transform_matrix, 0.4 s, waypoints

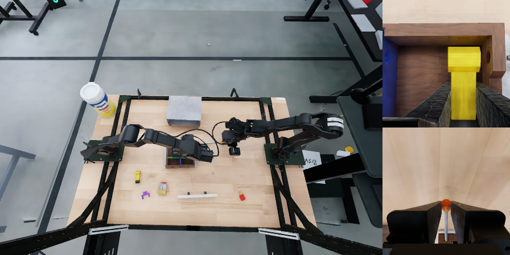R 58 -169 30, -3 50 -87, -100 -6 -1, 12. L 19 29 24, 40 3 -92, 6 -100 0, 16. Camera -243 14 920, 40 1 -92, 2 -100 0
right matrix: 0.059 -0.998 -0.025 0.058 -0.864 -0.064 0.499 -0.169 -0.499 -0.008 -0.866 0.030; gripper: 0.012
left matrix: 0.914 0.061 0.401 0.019 0.056 -0.998 0.026 0.029 0.402 -0.002 -0.916 0.024; gripper: 0.016

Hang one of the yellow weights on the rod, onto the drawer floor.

right matrix: 0.054 -0.998 -0.021 0.058 -0.867 -0.057 0.495 -0.170 -0.495 -0.009 -0.869 0.031; gripper: 0.000
left matrix: 0.910 0.065 0.410 0.020 0.059 -0.998 0.029 0.029 0.411 -0.002 -0.912 0.022; gripper: 0.000
